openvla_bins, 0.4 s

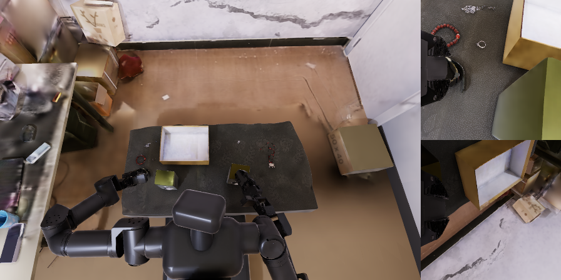R 157 182 1195, -46 -66 59, 56 -74 -39, 0. L -426 210 1345, 18 -9 98, 24 97 4, 0. Camera 1437, 1 -35 -94

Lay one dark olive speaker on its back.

91 135 126 146 136 111 0 134 132 122 156 127 136 0
